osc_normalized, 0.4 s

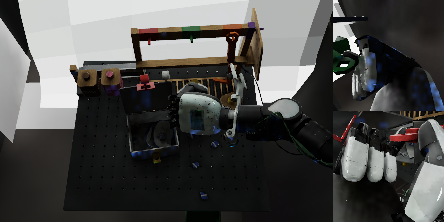R 503 -79 139, 18 10 -98, 2 -99 -10, 17, tips 52 100 73, 53 57 77, 28 80 14, 41 79 -2, 54 79 -14. L 176 -86 -75, 99 -10 3, -10 -99 0, 18, tips 39 -95 72, 39 -51 74, 23 -73 15, 37 -72 0, 53 -72 -12. Camera 147 -12 851, 43 0 -90, -4 -100 -2

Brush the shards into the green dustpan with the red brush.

[-0.020, 0.004, -0.121, -0.004, -0.042, 0.075, 1.00, 0.000, 0.000, 0.000, 0.000, 0.000, 0.000, 0.000, 0.000, 0.000, 0.000, 0.000, 0.000, 0.000, 0.000, 0.000, 0.000, 0.000, 0.000, 0.000, 0.000, 0.000, 1.00, 0.000, 0.000, 0.000, 0.000, 0.000, 0.000, 0.000, 0.000, 0.000, 0.000, 0.000, 0.000, 0.000, 0.000, 0.000]
